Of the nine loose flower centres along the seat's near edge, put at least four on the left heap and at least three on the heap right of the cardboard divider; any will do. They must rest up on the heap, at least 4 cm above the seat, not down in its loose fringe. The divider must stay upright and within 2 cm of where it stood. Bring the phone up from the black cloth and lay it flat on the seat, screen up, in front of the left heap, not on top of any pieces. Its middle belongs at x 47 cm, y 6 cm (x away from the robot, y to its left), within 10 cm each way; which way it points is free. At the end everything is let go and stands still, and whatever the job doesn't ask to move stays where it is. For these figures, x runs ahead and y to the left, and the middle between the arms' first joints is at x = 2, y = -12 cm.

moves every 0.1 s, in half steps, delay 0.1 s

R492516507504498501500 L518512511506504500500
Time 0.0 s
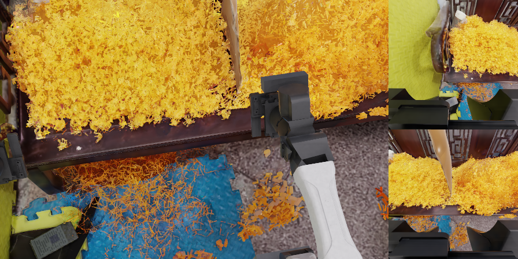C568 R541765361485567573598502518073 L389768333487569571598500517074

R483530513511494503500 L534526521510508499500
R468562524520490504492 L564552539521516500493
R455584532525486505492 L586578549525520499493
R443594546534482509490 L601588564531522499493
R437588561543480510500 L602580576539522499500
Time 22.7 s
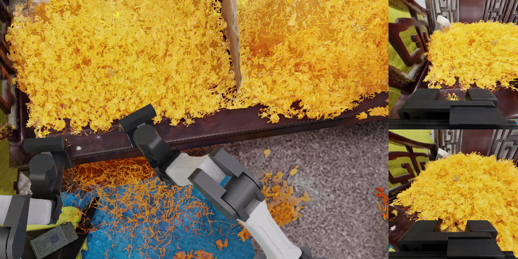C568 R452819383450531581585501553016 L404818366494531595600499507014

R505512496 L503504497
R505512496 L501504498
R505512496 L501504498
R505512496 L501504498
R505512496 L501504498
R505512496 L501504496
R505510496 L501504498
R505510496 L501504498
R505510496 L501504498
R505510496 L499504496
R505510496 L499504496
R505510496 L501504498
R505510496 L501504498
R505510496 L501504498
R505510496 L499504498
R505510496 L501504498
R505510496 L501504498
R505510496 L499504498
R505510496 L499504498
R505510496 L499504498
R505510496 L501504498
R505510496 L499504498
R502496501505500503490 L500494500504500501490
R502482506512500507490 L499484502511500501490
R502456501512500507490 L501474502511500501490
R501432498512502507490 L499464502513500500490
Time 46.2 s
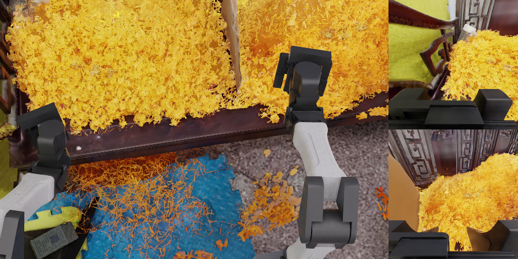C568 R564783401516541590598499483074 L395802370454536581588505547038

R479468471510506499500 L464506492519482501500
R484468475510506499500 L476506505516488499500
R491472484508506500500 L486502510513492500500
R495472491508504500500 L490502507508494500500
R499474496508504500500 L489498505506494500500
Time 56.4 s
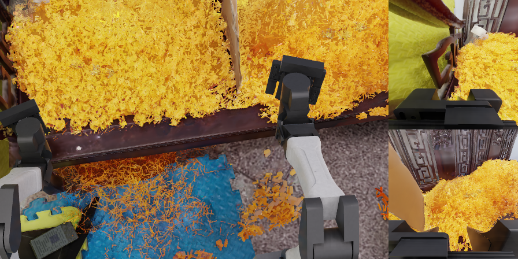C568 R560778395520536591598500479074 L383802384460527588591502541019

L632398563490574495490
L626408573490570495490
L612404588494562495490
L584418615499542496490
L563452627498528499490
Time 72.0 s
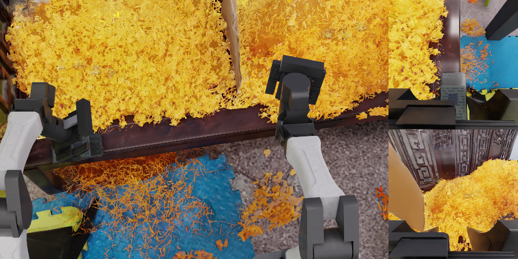C568 R560778395520536591598500479074 L417819362552585505518495402066

L503496510
L503496510
L504496505
L504494499
L503494495498500499514
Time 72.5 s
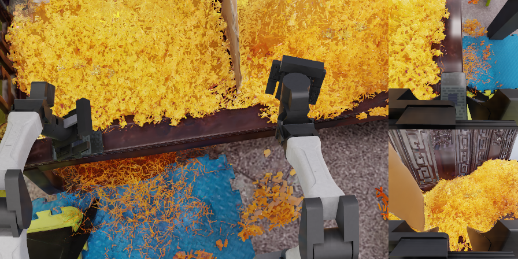C568 R560778395520536591598500479074 L418819364552585507517498401066

L503494495498500499510
L503494495498498501508
L501496502
L501496496
L498496492
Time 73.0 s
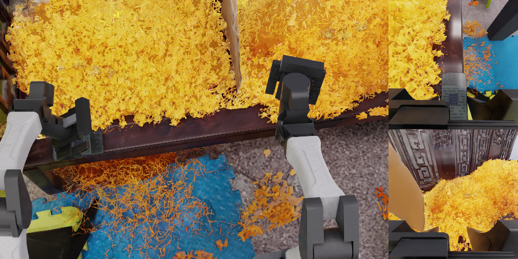C568 R560778395520536591598500479074 L418819364554584508517498402073

L498490494
L496484495
L495472497
L496462499
L497444497512498505500
L498436488525498507500
L503416470538498509500
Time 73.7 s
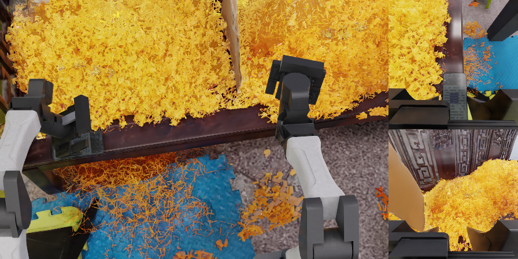C568 R560778395520536591598500479074 L417816363553584509518500402073

L510392472553498511500
L518390484555500511500
L519402494551498510500
L513430502540498507500
L508452498529496506500
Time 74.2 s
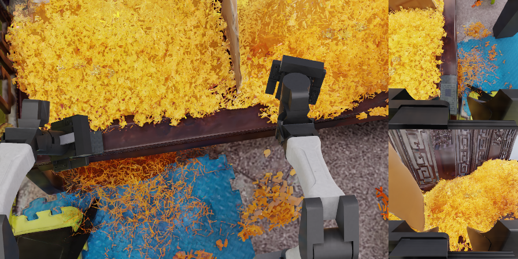C568 R560778395520536591598500479074 L421799355550581531515527405073

L502470499518496505500
L498478501512496505500
L499480502507496504500
L498482501505496503500
L499484496
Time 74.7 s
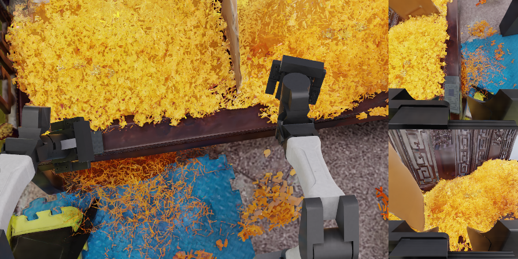C568 R560778395520536591598500479074 L421797356548580537516533407073

L499484496
L499486496
L499490498
L499498496
hold
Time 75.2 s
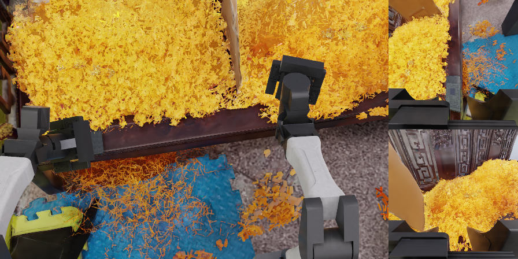C568 R560778395520536591598500479074 L421795355547579539517535408073

L499502498
L499500498
L500500500
hold
hold
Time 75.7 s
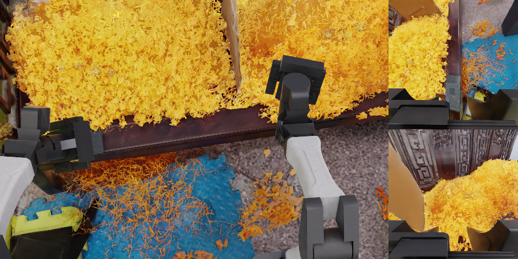C568 R560778395520536591598500479074 L421795355547579539517535408073

hold
hold
hold
hold
hold
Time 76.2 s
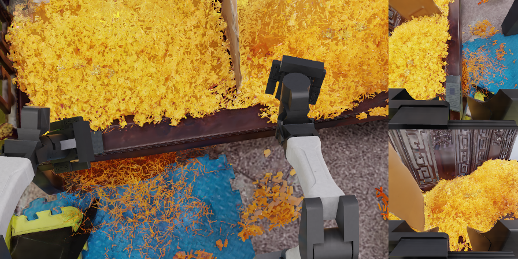C568 R560778395520536591598500479074 L421795355547579539517535408073

hold
hold
hold
hold
hold
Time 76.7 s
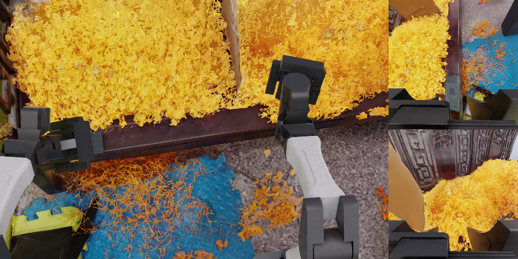C568 R560778395520536591598500479074 L421795355547579538517535408073

done
